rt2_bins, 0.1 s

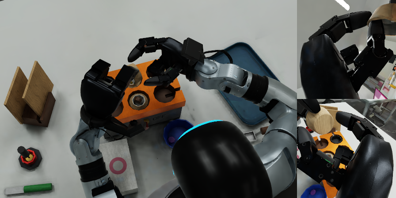R 311 -4 249, -16 99 -4, 98 16 8, 54, tips 10 53 134, 9 115 134, -36 41 63. L 309 14 266, 61 -78 -11, 16 26 -95, 2, tips 7 -85 125, 7 -89 125, -41 -45 60. Camera -69 135 950, 40 -17 -90, -39 -92 0

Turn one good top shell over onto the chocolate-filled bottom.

0 128 129 128 128 128 128 122 128 128 128 128 128 128 128 128 128 128 128 128 128 128 128 255 128 128 128 128 128 128 128 128 128
